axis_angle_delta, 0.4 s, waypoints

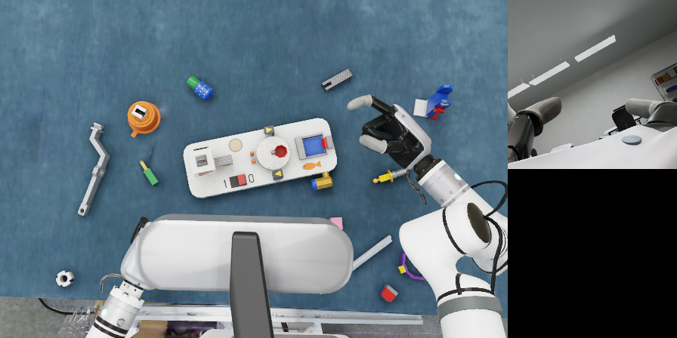R 412 -134 254, 11 80 59, 88 19 -43, 61, tips -4 83 137, -14 135 153, -14 79 81, -30 80 71, -46 83 61. L 230 202 113, 36 -18 -92, 74 -54 40, 53, tips 2 83 133, 19 130 150, 18 80 82, 34 81 71, 54 79 71. Camera 199 41 1120, 15 0 -99, 1 -100 0

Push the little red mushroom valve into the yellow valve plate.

right position: -4.3 6.5 1.7; rotation: 0.68 0.54 0.49 22.8; gripper: 6.8; thumb: 0.0 0.1 -0.1; index: 0.0 0.0 0.0
left position: 2.8 -5.6 3.5; rotation: 0.53 -0.74 -0.41 25.7; gripper: 0.6; index: 0.0 0.0 0.0
